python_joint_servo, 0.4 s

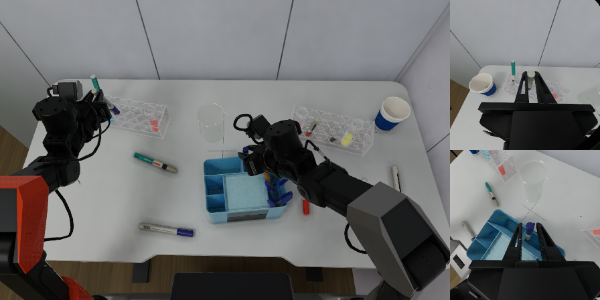R joints 34 111 -66 -3 8 4, 364 -48 132, 54 55 -63, 63 -76 -12, 25. L joints 0 107 -58 -35 -2 -3, 491 327 196, 97 -2 -23, -1 -100 4, 13. Camera 5 -5 853, 45 1 -89, 1 -100 -1
right.servo_j([0.591, 1.929, -1.154, -0.049, 0.147, 0.063])
right.gripper.move(0.025)
left.servo_j([0.008, 1.876, -1.004, -0.604, -0.039, -0.046])
left.gripper.move(0.013)

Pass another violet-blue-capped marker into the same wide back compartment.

right.servo_j([0.585, 1.892, -1.173, 0.013, 0.152, 0.057])
right.gripper.move(0.026)
left.servo_j([0.001, 1.815, -1.298, -0.182, -0.084, -0.132])
left.gripper.move(0.000)
